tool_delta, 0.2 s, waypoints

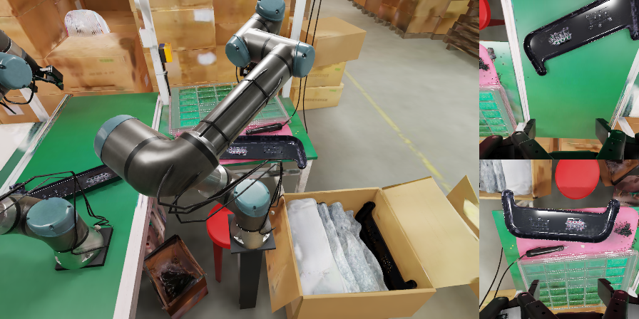R 69 457 888, -4 88 46, -99 1 -10, 79. L -655 451 810, -5 87 50, -99 3 -15, 80. Camera 1670, 0 70 71, 100 0 0

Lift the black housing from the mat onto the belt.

R515466528500499500471 L501421541492508479469
